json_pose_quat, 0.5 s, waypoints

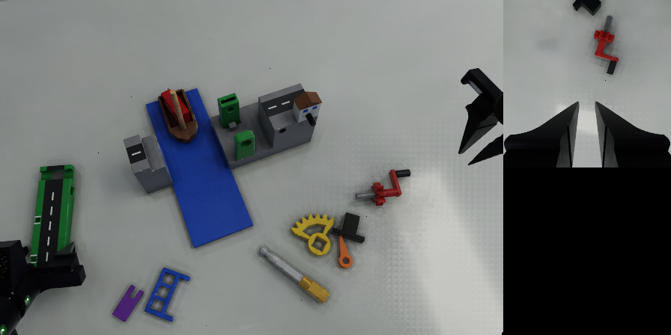R 291 -369 124, -13 25 -96, 98 19 -9, 19. L 321 287 15, 69 -10 -71, 13 99 -1, 73. Camera 109 2 636, 41 -9 -91, -22 -98 0
{"right": {"position": [0.291, -0.369, 0.124], "rotation": [0.132, -0.634, -0.760, -0.053], "gripper": 0.019}, "left": {"position": [0.321, 0.287, 0.015], "rotation": [0.377, 0.058, 0.924, -0.029], "gripper": 0.073}}

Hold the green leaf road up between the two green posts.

{"right": {"rotation": [0.133, -0.635, -0.759, -0.053], "gripper": 0.020}, "left": {"position": [0.324, 0.287, 0.014], "rotation": [0.375, 0.060, 0.924, -0.028], "gripper": 0.014}}
